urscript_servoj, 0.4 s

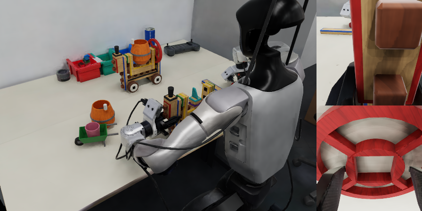R joints -74 -63 88 38 7 31 70, 293 -362 15, -12 -26 -96, 89 -45 1, 59. L joints -16 64 -36 11 -65 -32 -77, 211 117 104, 2 -100 1, -100 -2 -1, 31. Camera -325 574 625, 67 -49 -57, -59 -81 0
servoj([-1.2964, -1.0934, 1.5350, 0.6716, 0.1305, 0.5421, 1.2151]) # right
rq_move(73) # right
servoj([-0.2831, 1.1196, -0.6364, 0.1834, -1.1284, -0.5644, -1.3447]) # left
rq_move(158) # left

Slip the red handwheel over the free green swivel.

servoj([-1.2956, -1.0929, 1.5338, 0.6660, 0.1352, 0.5502, 1.2130]) # right
rq_move(200) # right
rq_move(255) # left
